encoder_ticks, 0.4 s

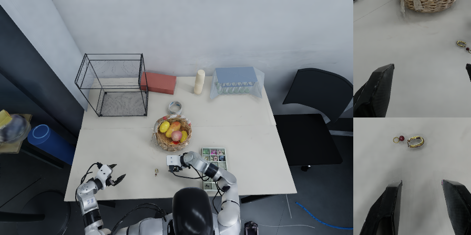R joints -68 -26 53 11 27 41 48, 278 70 49, -4 68 -73, 100 4 -2, 35. L joints 12 75 30 13 -48 12 -71, 249 304 144, 61 -61 -50, -70 -71 1, 63. Camera 23 56 1056, 48 -3 -88, -4 -100 1
1270,1755,2655,2170,2350,2513,2594,35,2189,2905,2386,2200,1499,2180,1243,63

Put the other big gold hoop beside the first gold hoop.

1224,1840,2680,2290,2326,2439,2635,36,2189,2905,2386,2200,1499,2180,1243,64
